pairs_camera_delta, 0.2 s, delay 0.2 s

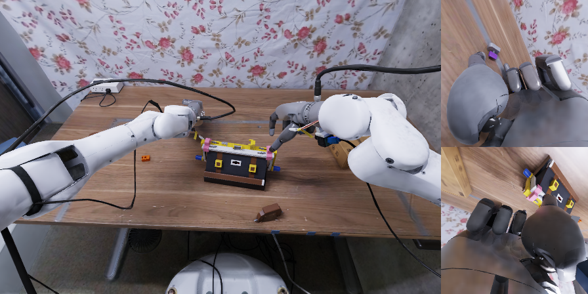R 150 -16 623, -16 66 73, -19 71 -68, 51, tips -46 -130 238, -44 -194 239, -13 -138 139, 5 -143 129, 24 -149 124. L -165 -111 898, -73 -11 67, 60 -56 57, 52, tips -62 137 227, -61 199 227, -25 148 130, -6 153 123, 13 163 111. Camera 617, -1 -69 -73

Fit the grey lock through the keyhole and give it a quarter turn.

R: position x=+0 y=+0 z=+0 rotation rx=+0.0 ry=+0.1 rz=+0.1 grip=+3 thumb thumb_x=+0 thumb_y=+0 thumb_z=+0 index index_x=+0 index_y=+0 index_z=+0 middle middle_x=+0 middle_y=+0 middle_z=+0 ring ring_x=+0 ring_y=+0 ring_z=+0 little little_x=+0 little_y=+0 little_z=+0 | L: position x=-3 y=+0 z=+7 rotation rx=+0.0 ry=+0.1 rz=+0.0 grip=+3 thumb thumb_x=+0 thumb_y=+0 thumb_z=+0 index index_x=+0 index_y=+0 index_z=+0
